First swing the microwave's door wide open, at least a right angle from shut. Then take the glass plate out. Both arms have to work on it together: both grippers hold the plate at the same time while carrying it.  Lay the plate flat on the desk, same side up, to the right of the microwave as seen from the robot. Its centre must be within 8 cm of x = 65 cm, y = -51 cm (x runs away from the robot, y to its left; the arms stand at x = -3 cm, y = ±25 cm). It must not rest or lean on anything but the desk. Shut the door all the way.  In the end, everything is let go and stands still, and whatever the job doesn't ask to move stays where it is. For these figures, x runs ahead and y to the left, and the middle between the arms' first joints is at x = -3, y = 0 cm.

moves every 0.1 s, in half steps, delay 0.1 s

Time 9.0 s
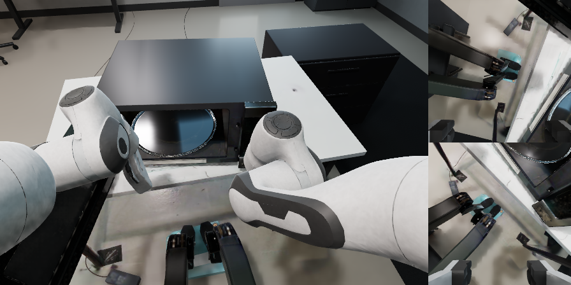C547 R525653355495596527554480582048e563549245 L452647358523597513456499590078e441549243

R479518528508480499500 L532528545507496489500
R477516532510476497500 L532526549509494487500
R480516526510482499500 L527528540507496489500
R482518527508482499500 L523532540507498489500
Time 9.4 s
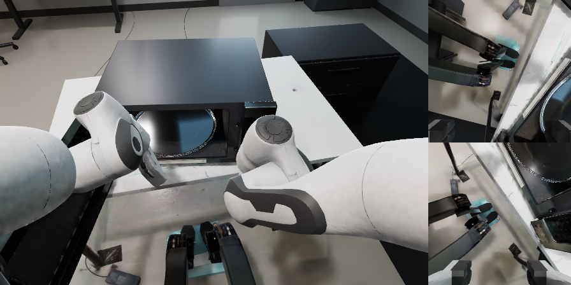C547 R520657360492594532540474588048e560548253 L459653367530594519452498588078e439550253

R481516532510476497500 L522530546509498487500
R481518529508482497500 L519530540507498489500
R481522531508484497500 L516536542507498491500
R479518532512478497500 L516532546509498487500
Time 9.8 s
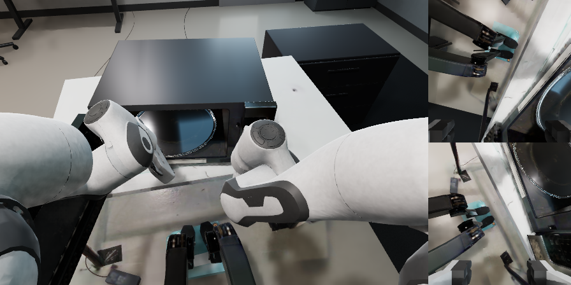C547 R516660365489593536527468591048e557548262 L462659375536590524450497587078e437553265

R483516529510484499500 L516530542509500489500
R485522531508484499500 L514538543509500491500
R481518534510480497500 L516530548509498489500
R481516531508486499500 L517526540507498489500
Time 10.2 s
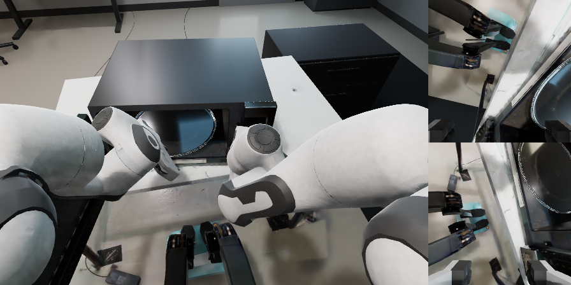C547 R513664371485590541513460591048e554550270 L465666383542586529449496586078e435557274

R483524533508484497500 L512534543507498491500
R483522537512480495500 L514530551511498489500
R483520531510486499500 L514526541509500491500
R483524533508486499500 L512530543509498491500
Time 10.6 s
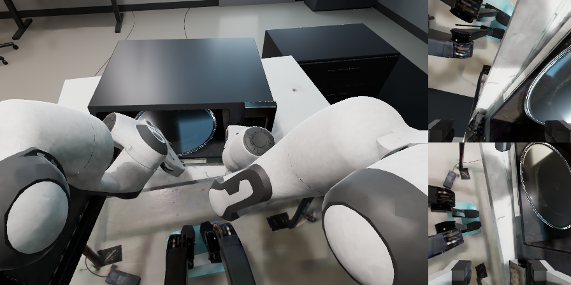C547 R509668378482587546501454589048e549552279 L468673392548581534448494585078e432564285

R485520539512480497500 L514524549509498491500
R487518535508486499500 L514520543509498493500
R483528533508488499500 L510530545507498493500
R483522539512482495500 L512522551509498491500
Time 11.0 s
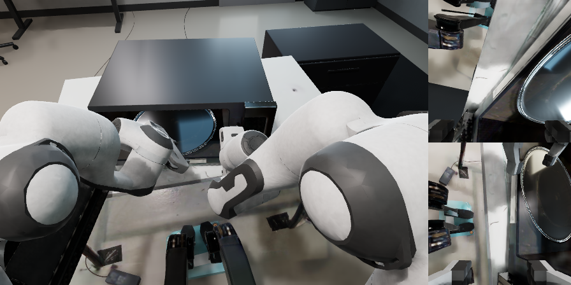C547 R507672383479585549492449586048e547556289 L471678400551577538447493584078e430571293

R485518533510488497500 L512518545507498493500
R487528535510488499500 L510526547506498495500
R484524541512482497500 L514520551508498495500
R487522535508488497500 L512516545508498495500
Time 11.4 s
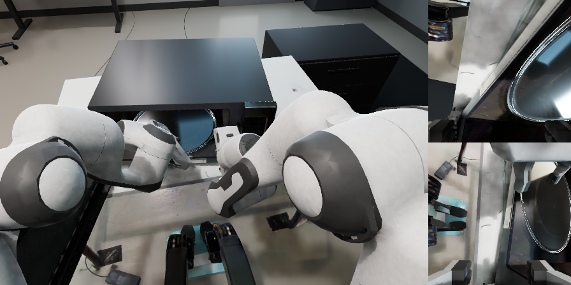C547 R504676389476582552482443580048e545560296 L472682408554573542446492583078e428578300

R491526533508490497500 L507524541506498495500
R485514529510488497500 L509514537506498495500
R483522533510488499500 L510514545509496493500
R494518524506494499500 L506516527504498496500
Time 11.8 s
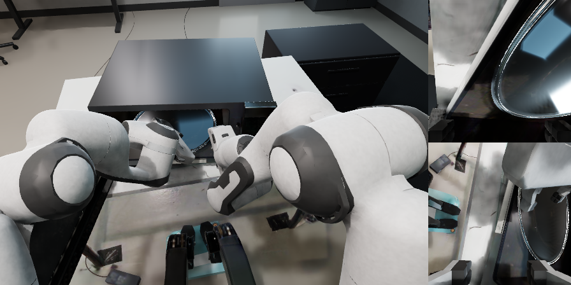C547 R500681397472578556472438573048e543567305 L475686419556568547444489582078e427587306

R496508518506494499500 L504508520504498498500
R493506515504492498500 L504502520
R492512517504494500500 L506510523502498496500
R497512516504496500500 L504514518
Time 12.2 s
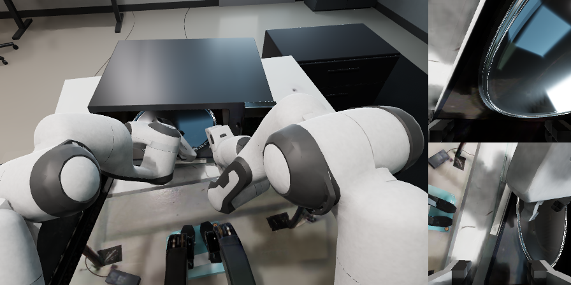C547 R499684401470576557468436569048e542570309 L476688423557566550443488581078e427592309

R495506512504496498500 L502506518504500498500
R493506511504496498500 L503502516
R495508514504496498500 L505506514502500498500
R497510512504496500500 L505508514502500496500
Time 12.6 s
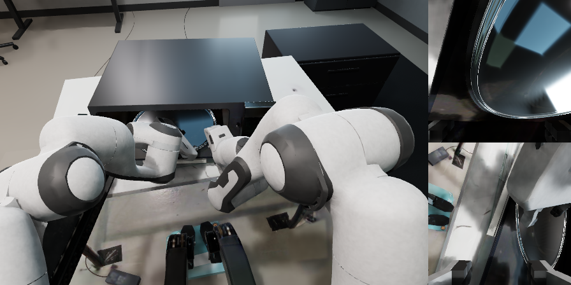C547 R498685403469575558465434567048e542573311 L476690426557564551442488581078e427595310

R497506508 L501504512
R500502504 L501502506
hold
hold
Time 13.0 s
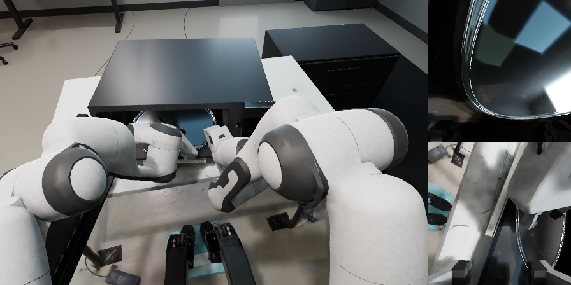C547 R498686404468574559465433565048e542574313 L477691428558563551442488581078e427598311

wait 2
L502506502
L504510502
L504514504
L504514504
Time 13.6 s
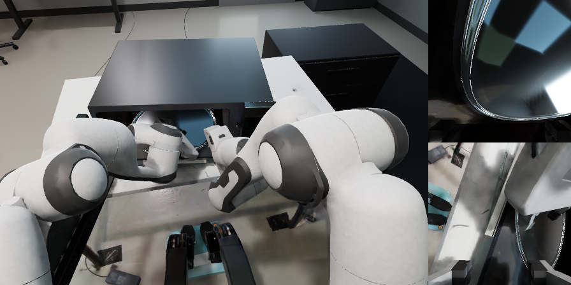C547 R498686404468574559465433565048e542574313 L477692428558563551442488581078e427598312

L504514504
L506514505
L504510504
L502508502
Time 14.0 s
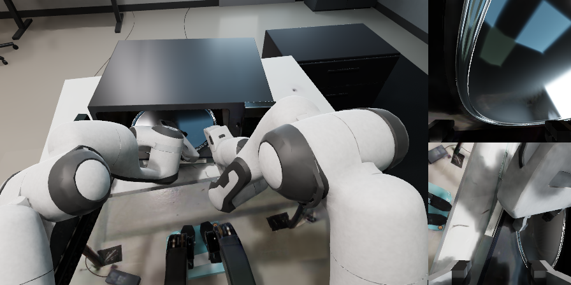C547 R498686404468574559465433565048e542574313 L478695428559563551442488581078e428601313

L500508502
L500508502
L500506502
L502506500
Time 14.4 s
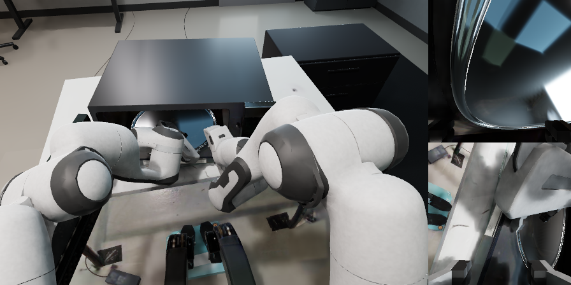C547 R498686404468574559465433565048e542574313 L478696429558563551442488581078e428602313

L502508500
L500508502
L500508502
L500506502
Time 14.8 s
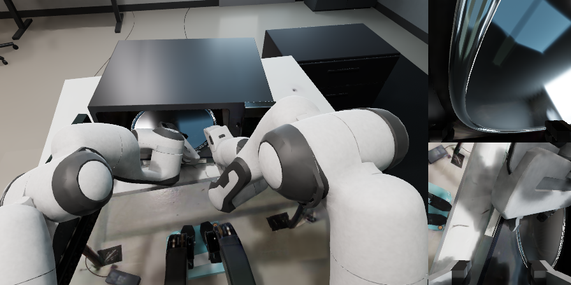C547 R498686404468574559465433565048e542574313 L478698428558563551442488581078e428603314

L500508500
L500506502
L500508500
L500500500
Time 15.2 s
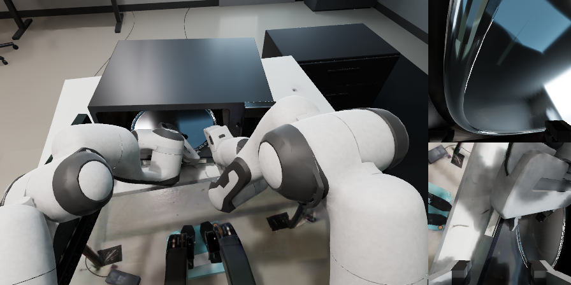C547 R498686404468574559465433565048e542574313 L478699429559563551442488581078e428604314

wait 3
L492500501
L486500505
L479500506
L479500506
L481500506
L479500508
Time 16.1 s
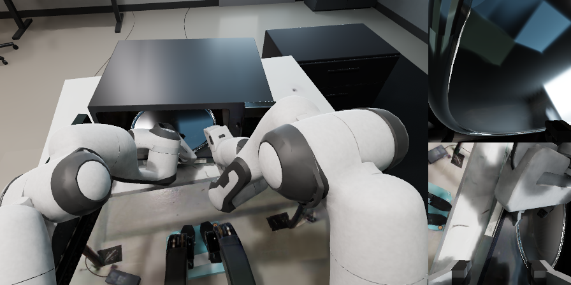C547 R498686404468574559465433565048e542574313 L475699429559563551442488581078e427604314

L477500508
L477500508
L479500506
L479500508
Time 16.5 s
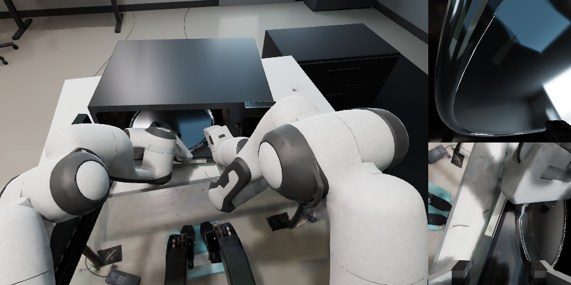C547 R498686404468574559465433565048e542574313 L471699431558563552442488581078e426604314

L479500508
L479500508
L479500508
L479500508
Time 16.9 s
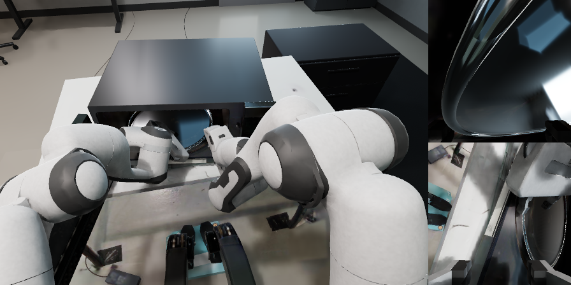C547 R498686404468574559465433565048e542574313 L467698432558563552442488581078e425604314

L479500508
L479502508
L479502508
L479502508
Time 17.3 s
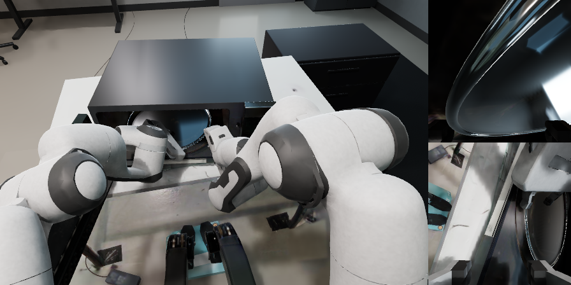C547 R498686404468574559465433565048e542574313 L464698433558563551442488581078e424605314

L481502508
L483500507
L487500507
L487500507
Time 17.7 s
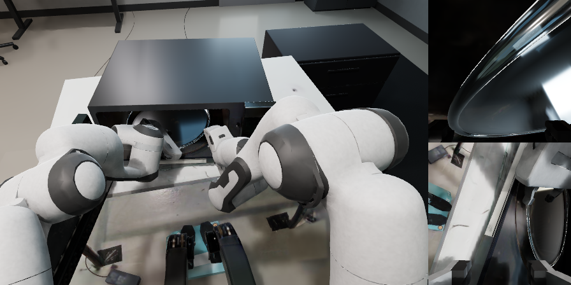C547 R498686404468574559465433565048e542574313 L461698434559563551442488581078e423605314

L489500509
L489498509
L491498509
L491498507
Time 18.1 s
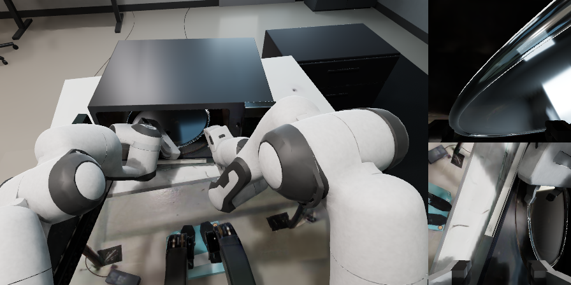C547 R498686404468574559465433565048e542574313 L459698435559563551442488581078e423606314

L491498507
L491498507
L491498507
L491498507
L491498507
L491498507
L491498507
L491498507
L491498507
L489494511
L487492515
L487488515502498504500
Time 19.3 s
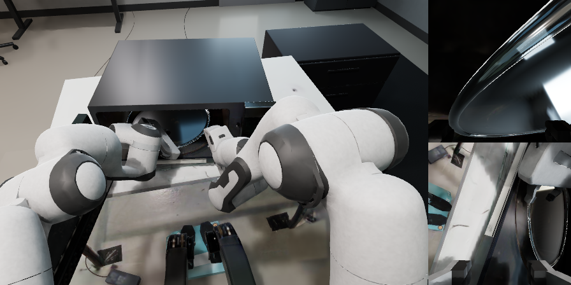C547 R498686404468574559465433565048e542574313 L459698435559563551443488581078e423606314

L487484515504498504500
L489480515505500506500
L489478515508504505500
L491476515509506507500
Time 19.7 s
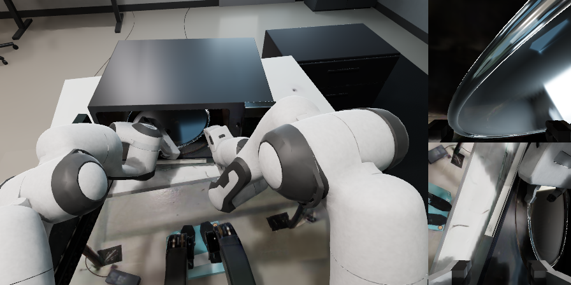C547 R498686404468574559465433565048e542574313 L460698435559564550445486582079e423605314

L491474515511506507500
L491472515515506509500
L491470515517506510500
L493468513519506510500
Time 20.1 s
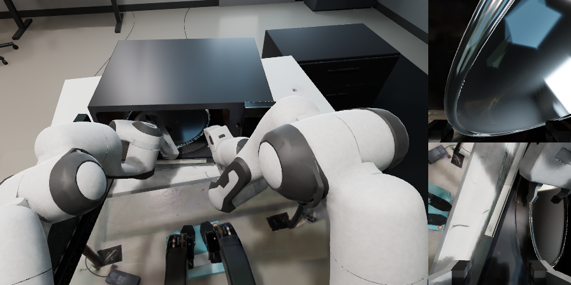C547 R498686404468574559465433565048e542574313 L460696435559564550453477585079e423604313

L493466513521508510500
L491466513519504508500
L491466513518502506500
L489474515512500503500
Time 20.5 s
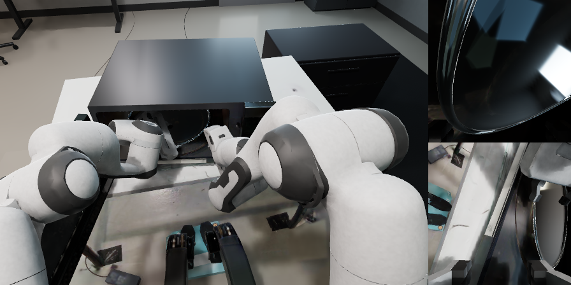C547 R498686404468574559465433565048e542574313 L461692435558561553460464585079e421603312

L489480515506498501500
L489486515
L489486515
L489486515
L489486515
L489486515
L489486515
L489482515504496498500
L486476517504494498500
L486470517506492497500
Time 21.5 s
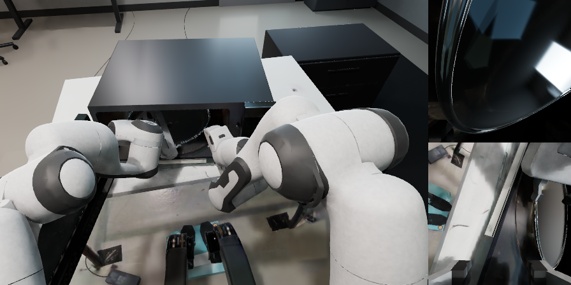C547 R498686404468574559465433565048e542574313 L461691435558560554461462584079e420602312

L485466517508490497500
L485464517510490495500
L485464517508490495500
L485464517508490495500
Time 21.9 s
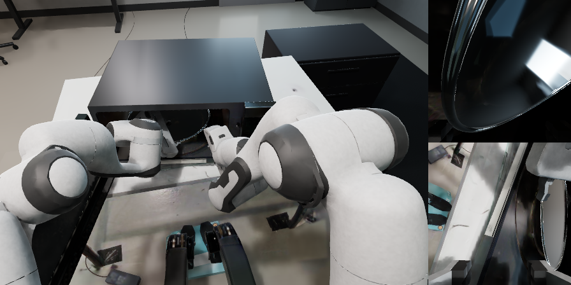C547 R498686404468574559465433565048e542574313 L460687435558557559456461581079e418601311

L485464517508488497500
L485462517510488497500
L485464517510490497500
L485468517508492495500
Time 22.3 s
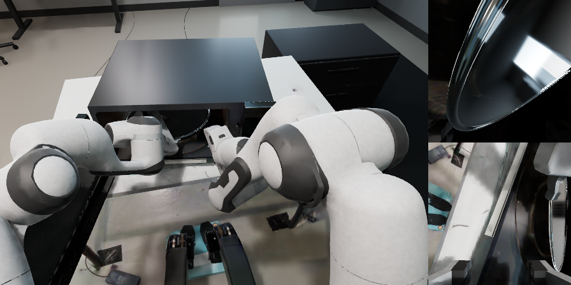C547 R498686404468574559465433565048e542574313 L460683435556553564451459577079e415600310

L485470517506492497500
L484472519506494499500
L484472519504496500500
L484474519
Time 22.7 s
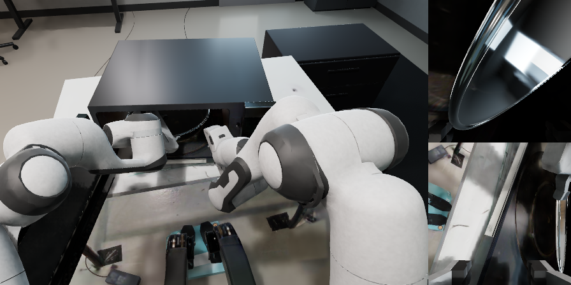C547 R498686404468574559465433565048e542574313 L459680436555551566448459575079e413599309

L484474519
L484478519
L486482517
L486486517
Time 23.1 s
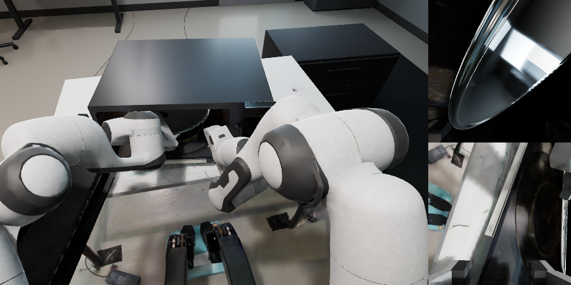C547 R498686404468574559465433565048e542574313 L459677436555551566448459575079e414598309

L486486517
L485488517
L486488517
L486488517
L486488517
L485488517
L485488517
R484496527506500499500 L486488517
R467492551512500497500 L486488517
R467494551510502497500 L485488517
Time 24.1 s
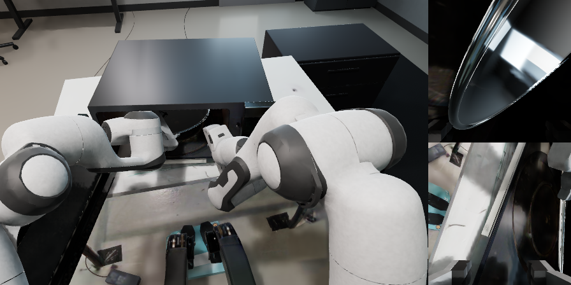C547 R496685407468573561464431563048e541575313 L459677436555551566448459575079e414598309

R470498546508502497500 L486488517
R475492552512502497500 L485488517
R476492550510502497500 L485488517
R468498547510502497500 L485488517
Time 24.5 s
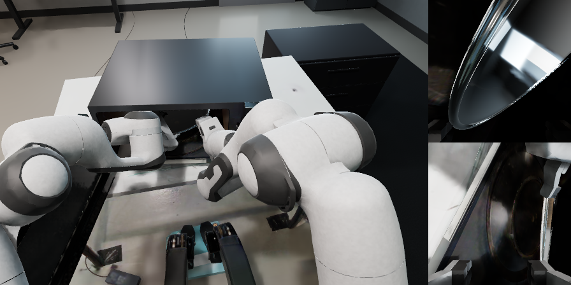C547 R490684418470568566464427558048e534581316 L459677436555551566448459575079e414598309

R471494552512504497500 L486488517
R476490550510504499500 L486488517
R470498548510502499500 L486488517
R471494552510502497500 L485488517
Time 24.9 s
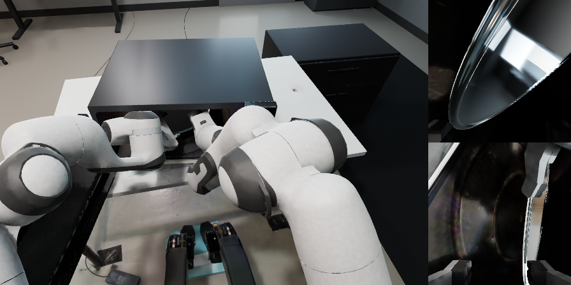C547 R484683427471564572464424553048e527588318 L459677436555551566448459575079e414598309

R478494542508502497500 L485488517
R479500530 L486488517
R489498529502502500500 L486488517
R491498539 L485488517
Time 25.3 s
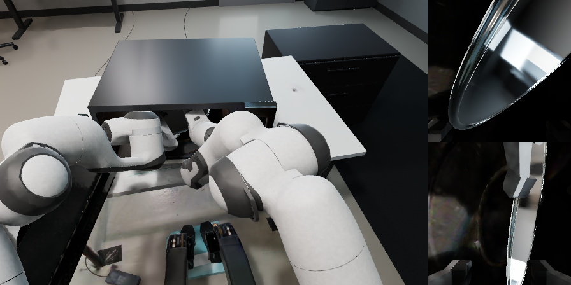C547 R480682434472561575463422550048e523594319 L459677436555551566448459575079e414598309

R485504535 L485488517
R488506525 L486488517
R492504523 L486488517
R495504514 L485488517
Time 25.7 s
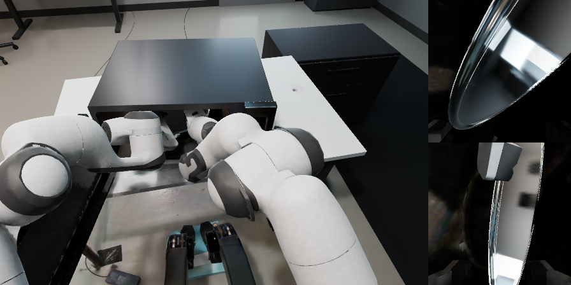C547 R478683440473560575463421550048e522598321 L459677436555551566448459575079e414598309

R495506512 L485488517
R495506510 L486488517
R495506512 L486488517
R495506512 L485488517
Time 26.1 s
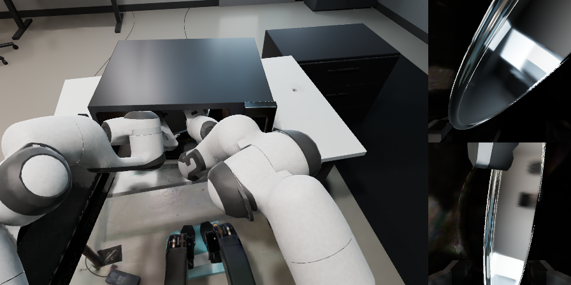C547 R477685443473560575463421550048e522601322 L459677436555551566448459575079e414598309

R495506512 L485488517
R495506512 L485488517
R495504508 L486488517
R498500504 L486488517
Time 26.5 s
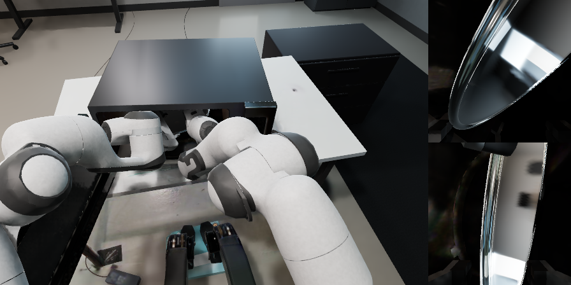C547 R477686445473560575463421550048e522603323 L459677436555551566448459575079e414598309

L486488517
L485488517
L485488517
L486488517
L486488517
L485488517
L485488517
R500500500500500500460 L486488517
R500500500500500500460 L485488517
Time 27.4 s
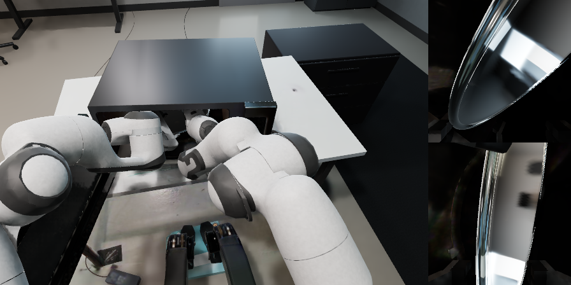C547 R476686445473560575463421550041e522604324 L459677436555551566448459575079e414598309

R500500500500500500465 L485488517
R498496500500498500485 L487488515
R498498500500498498485 L487490515
R498500500500500498485 L487490515
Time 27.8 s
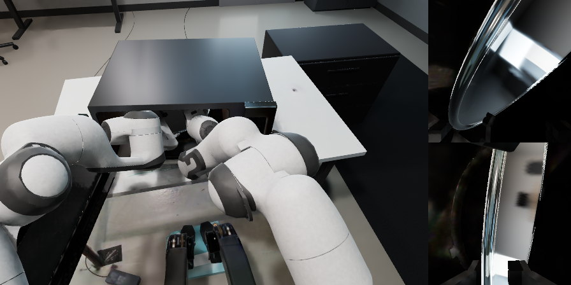C547 R476686445473560575464421550014e522604324 L459677436555551566448459575079e414598309

L487492515
L487492515
L487492515
L487492515
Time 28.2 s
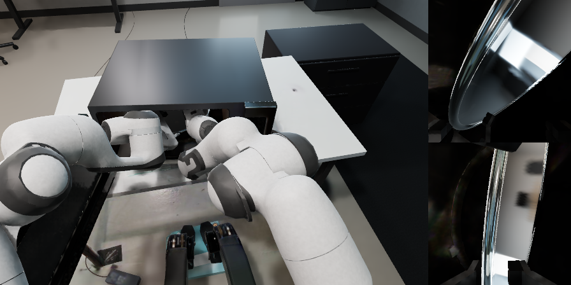C547 R476686445473560575463421550015e522604323 L459676436555551566448459575079e414597309

L487492515
L487492515
L487492515
L487492515
L488492499
R498500500500498502490 L489492483
R500498496 L483490468498490496500
R503496494 L483492460493486491500
R509486485500498502490 L477494460485478489500
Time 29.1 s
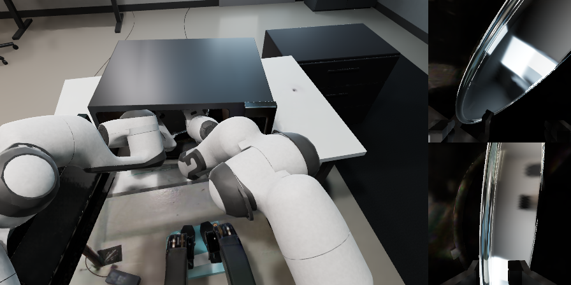C547 R476686444472560575463421550015e523603324 L456675433553550569443461572077e410596307

R516482475 L471492465481474484500
R524482460498494502490 L467488461483474486500
R524486450498492500490 L466488455483476488500
R526492436496486496490 L471486445486480497500
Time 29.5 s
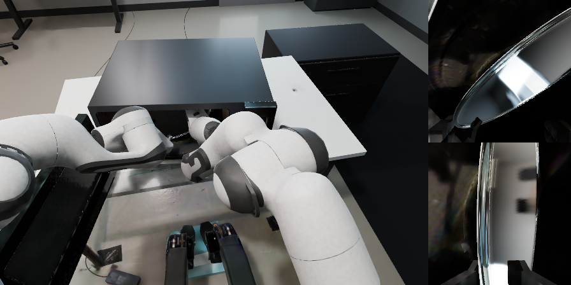C547 R479684439470561573463422550014e526597322 L450674425544555571427476564077e405593303

R526498428497482494490 L477486446488486501500
R517500447498486496490 L489486463494492501500
R520498450500488496490 L489488459495498506500
R519498443499486494490 L483494444495500510500
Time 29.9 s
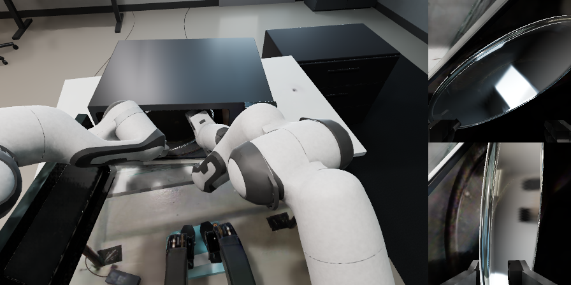C547 R483684427465563569455424547015e532589320 L446671415538560570422480559077e406584298

R517496447498488496490 L486488453497500508500
R518490453498490498490 L492482451499502510500
R514486459500490498490 L491490445499506516500
R510488459498490498490 L491492447497506514500
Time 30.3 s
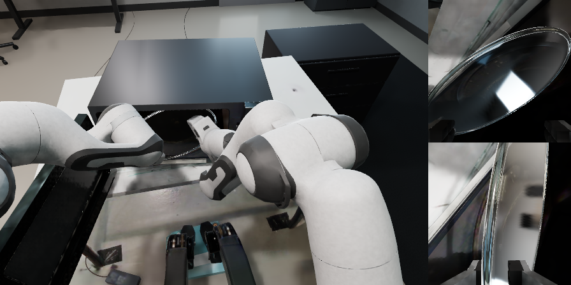C547 R486684418462565566449426544015e535583318 L443669405534565569425475561077e410575291

R512482455498492498490 L493482447501506512500
R512476457500492498490 L487486443501506516500
R509480465 L490490451501504512500
R507472466 L498484456503504510500
